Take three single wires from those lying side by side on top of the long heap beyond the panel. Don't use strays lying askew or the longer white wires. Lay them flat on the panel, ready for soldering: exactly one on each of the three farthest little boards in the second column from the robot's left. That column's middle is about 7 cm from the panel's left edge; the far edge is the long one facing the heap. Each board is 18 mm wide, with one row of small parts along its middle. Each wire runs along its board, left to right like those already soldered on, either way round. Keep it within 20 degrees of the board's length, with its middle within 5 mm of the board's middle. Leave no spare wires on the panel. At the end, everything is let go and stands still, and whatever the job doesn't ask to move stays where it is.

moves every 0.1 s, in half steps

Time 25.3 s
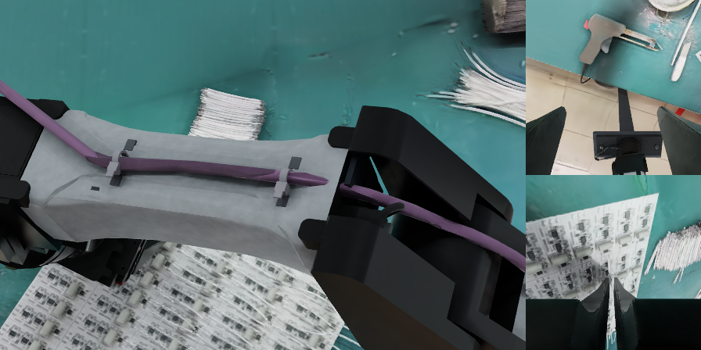C565 R478701327516589543541454579004 L396628280481587545593501537087

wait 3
R496482501503500503500
R491464502506500508500
R488444505507502512500
R486426507508502518500
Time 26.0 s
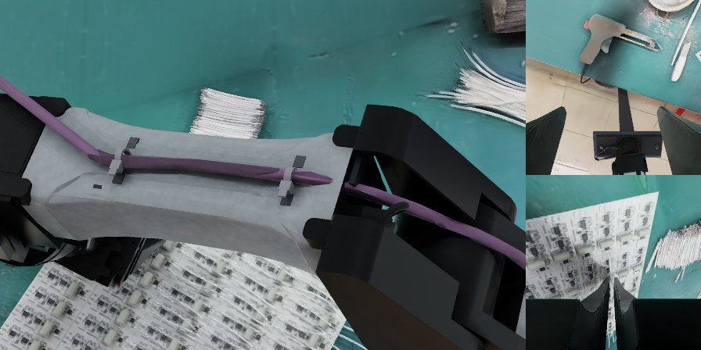C565 R477699326515590542543456579004 L396628280481587545593501537087

R496420526501492515500
R509424541494484509500
R529446560487478501500
R541464578484476498500
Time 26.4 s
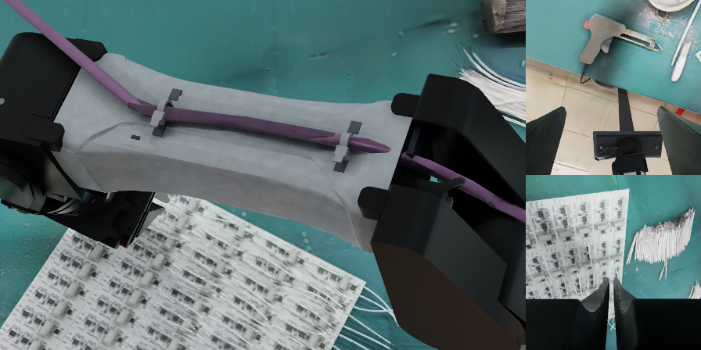C565 R479691331508592537541463583004 L396628280481587545593501537087

R543476570486476497500
R534484564488474497500
R528486554488472497500
R523488549490474500500
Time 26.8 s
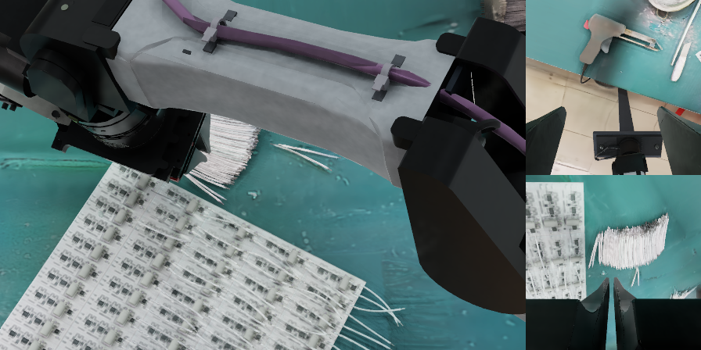C565 R486692341508596529534470589004 L396628280481587545593501537087

R515488539492476500500
R514488536492478500500
R511490531494478501500
R508490529494480501500
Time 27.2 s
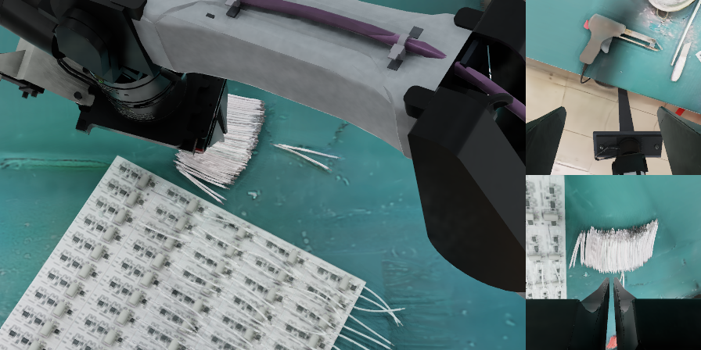C565 R489693345506597523526476594004 L396628280481587545593501537087

R506492526494482499500
R505492524496486499500
R499498522498486500500
R497504522498486500500
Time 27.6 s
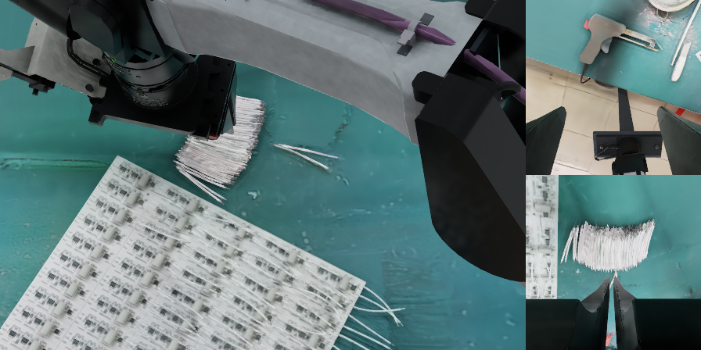C565 R490693347505598519521480596004 L396628280481587545593501537087

R499510522496486499500
R497508520498490500500
R497508520500492498500
R496508517
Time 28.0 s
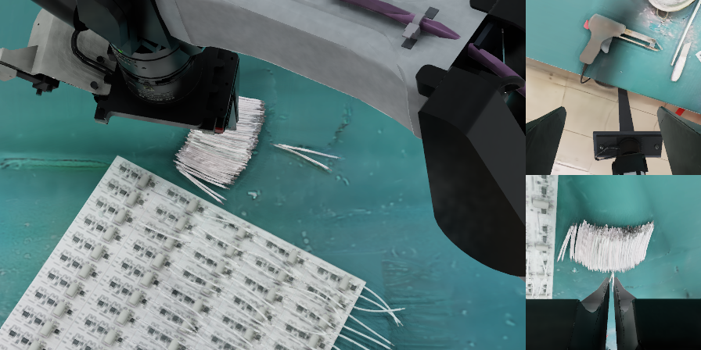C565 R491693348504598517518483597004 L396628280481587545593501537087

R494506515
R494508515
R494508515
R497508512
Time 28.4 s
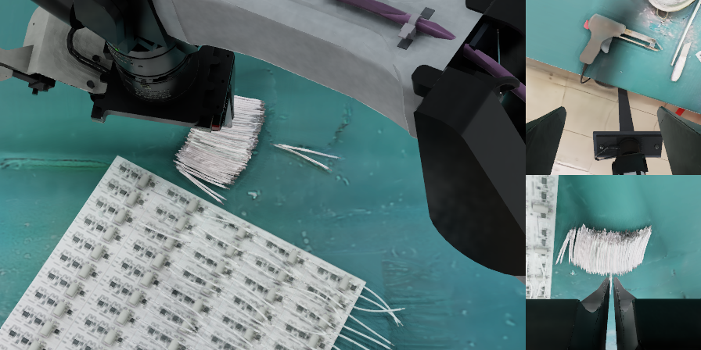C565 R490693348504598517516483597004 L396628280481587545593501537087

R502506509
R502502507
R501498506
R501498504
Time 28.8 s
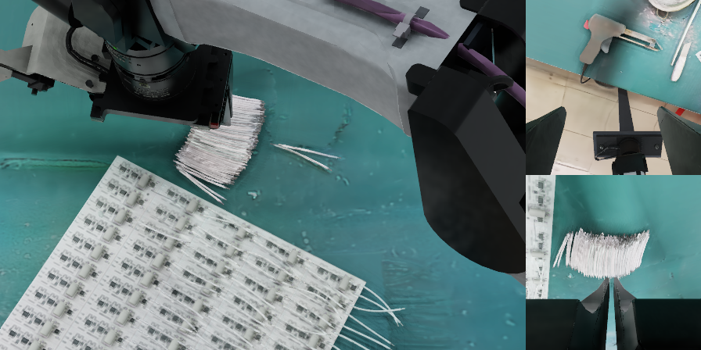C565 R490694349504598517515482597004 L396628280481587545593501537087

hold
hold
hold
R505504503
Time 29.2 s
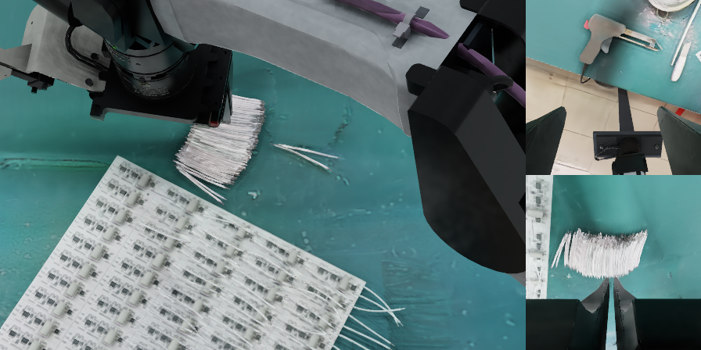C565 R490694350504598518515482597004 L396628280481587545593501537087

R508506508
R510510511498502500500
R506514508
R503520503
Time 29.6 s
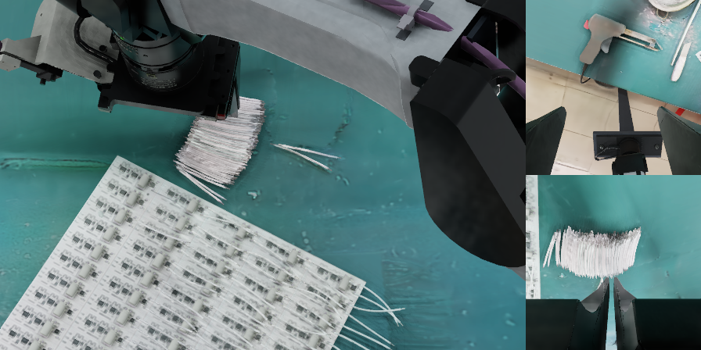C565 R491694351504598518517482597004 L396628280481587545593501537087

R499520498
R501516494
R504516493
R504516493
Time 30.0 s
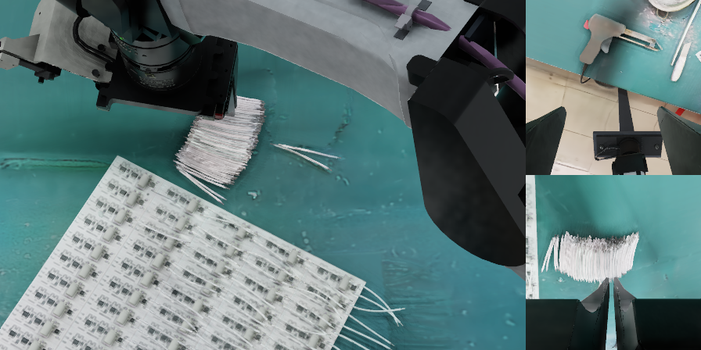C565 R490695352504598518517481597004 L396628280481587545593501537087

R504514493
R504514493
R504510493
R499506496
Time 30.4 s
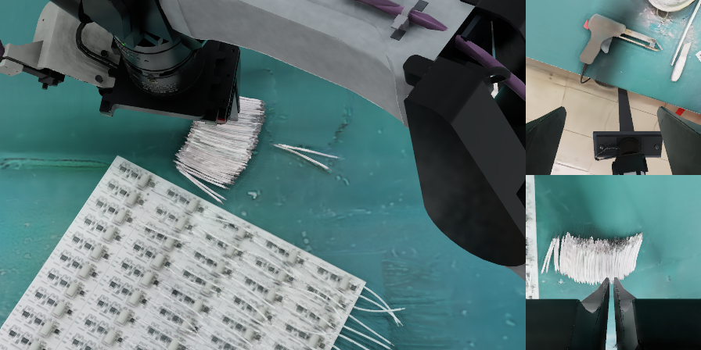C565 R491696351505598518517482597004 L396628280481587545593501537087

R499504498
R499502498
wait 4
R498504500
R498510500
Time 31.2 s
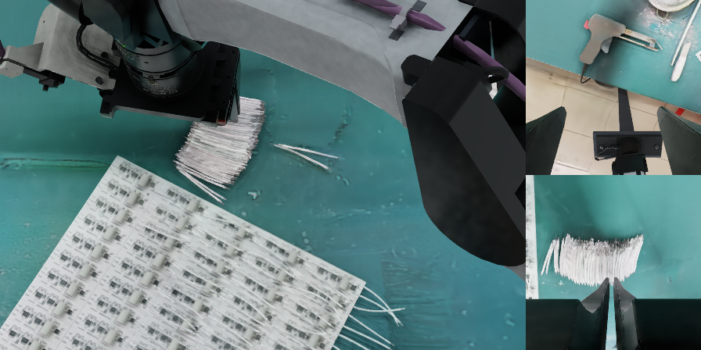C565 R491697351505598518516482597004 L396628280481587545593501537087

R500512498
R502510499
R502506499
hold
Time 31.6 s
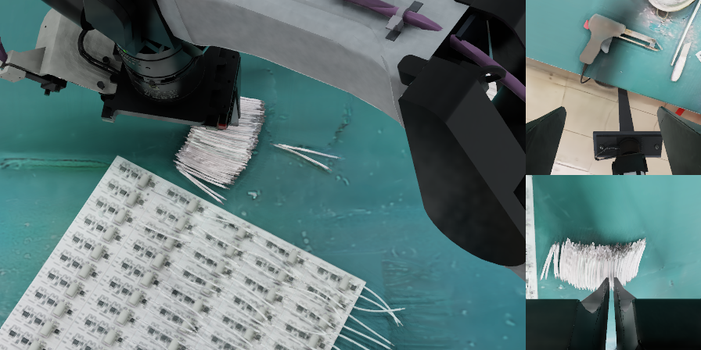C565 R491698351505598517516482597004 L396628280481587545593501537087

hold
R500502500
hold
R500502500
R500504500
hold
R500504500
R500506500
R500506500
R500508500
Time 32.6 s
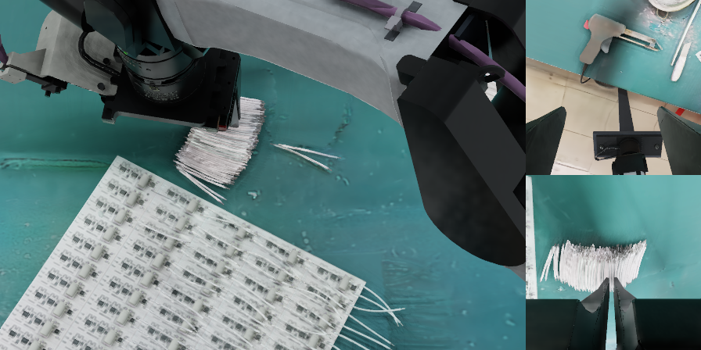C565 R491699351505598518516482597004 L396628280481587545593501537087

R500508500
R500508500
R500508500
R500508500
R500508500
R500508500
R500508498
R500508498
R500508500
R500508500
R500508500
R500508500
R500508500
R500508500
R498486501503500503500
R495464505506500508500
R492444506509500513500
R490426508510500517500
R490424508511500515500
R490426508511500515500
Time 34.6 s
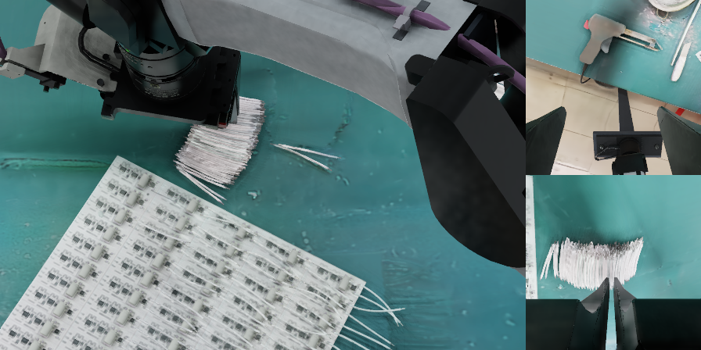C565 R491697352503598519517481597004 L396628280481587545593501537087

R491440502506500510500
R494454499503500505500
R495460497503500503500
R492466500503502503500
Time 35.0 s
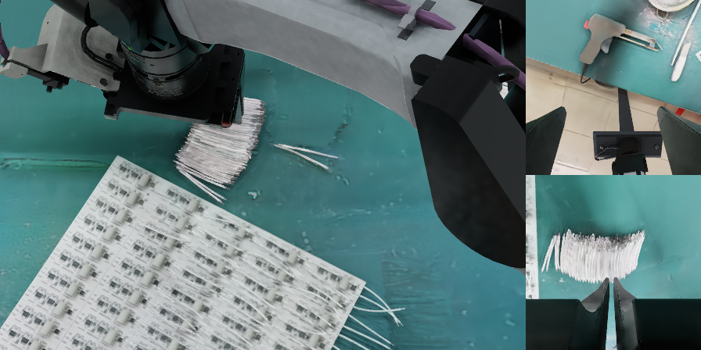C565 R492696351504598518517482597004 L396628280481587545593501537087

R489468502
R487474501501500502500
R490484498500500500500
R490490498
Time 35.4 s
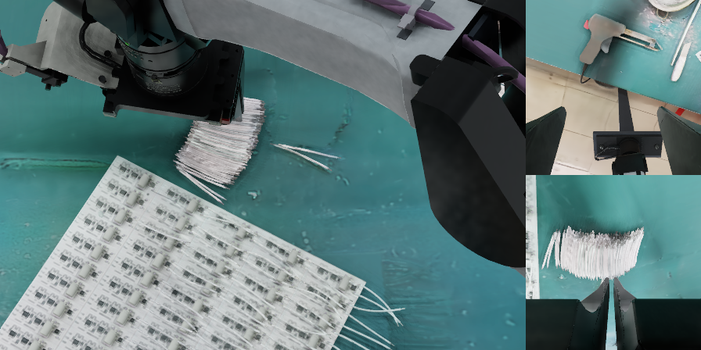C565 R492696351505598517516482597004 L396628280481587545593501537087

R490488498
R490482498
R490480498
R490480498
R488480499
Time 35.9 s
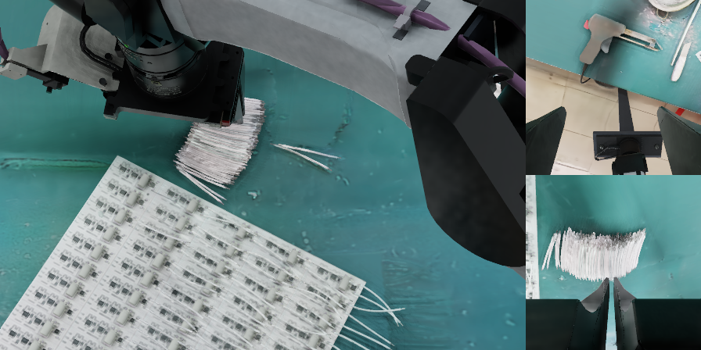C565 R492696351506598517516482597004 L396628280481587545593501537087

R488482499
R490488500
R496494499
R498496500
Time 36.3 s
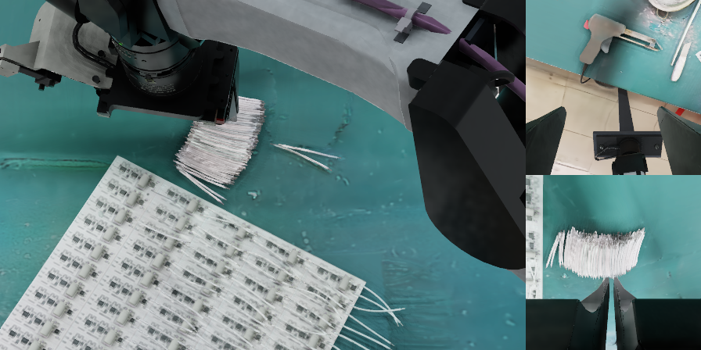C565 R491694350505598517516482597004 L396628280481587545593501537087

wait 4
R501502502
R501506506
R501512504
R501518504
R501520504
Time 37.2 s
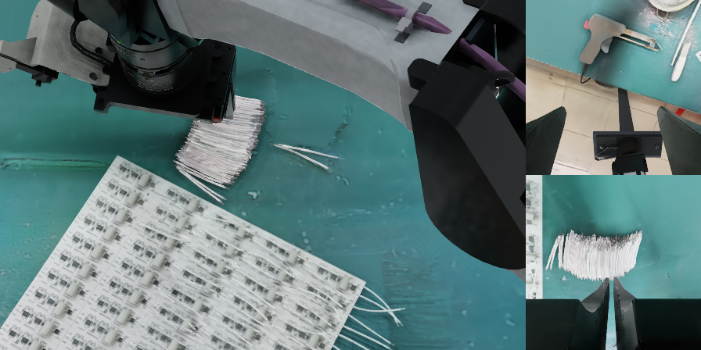C565 R490694351503598518517481597004 L396628280481587545593501537087

R506520501
R508520500
R511520498
R511520498
R511518498
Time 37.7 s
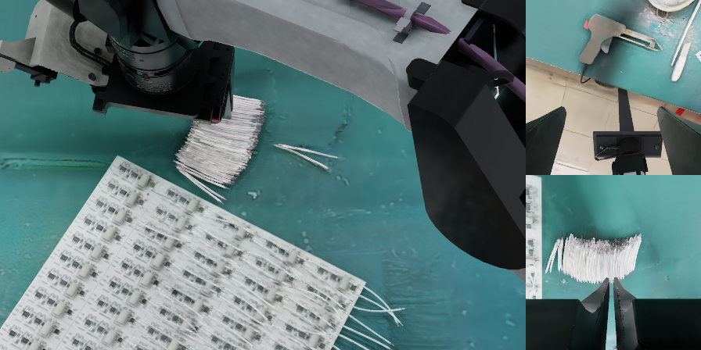C565 R490695351503598519517481597004 L396628280481587545593501537087

R509514498
R506512499
R506508501
R504506501
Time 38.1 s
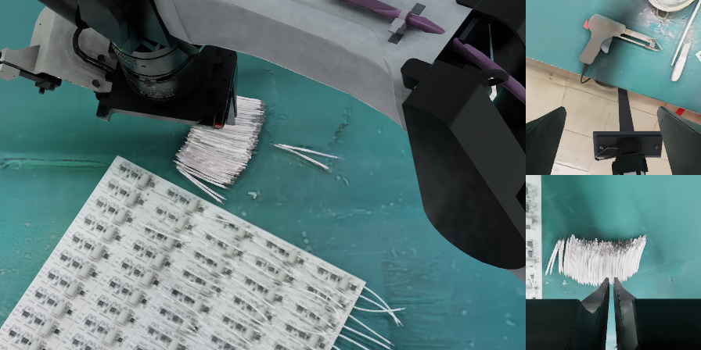C565 R491697351504598518517482597004 L396628280481587545593501537087

hold
hold
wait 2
R501504502
R501510504
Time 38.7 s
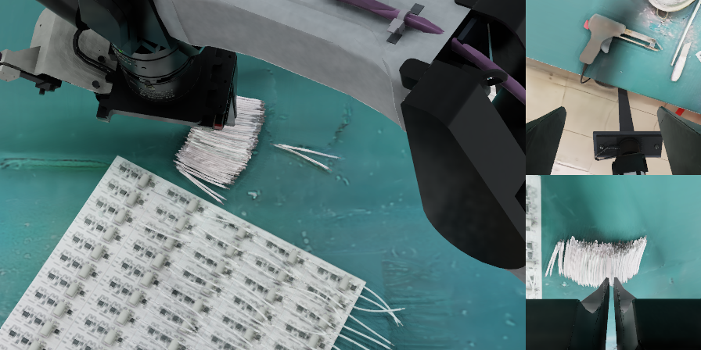C565 R490697351504598518517482597004 L396628280481587545593501537087

R501512502
R501508502
R502506500
hold
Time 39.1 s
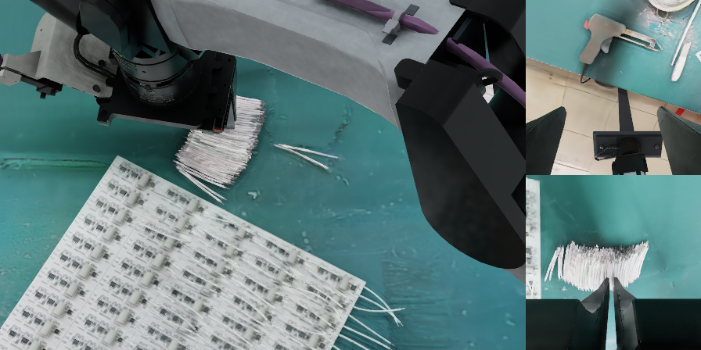C565 R490699351504598518516482597004 L396628280481587545593501537087

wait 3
R501502502
R502504500
R502504500
R502504500
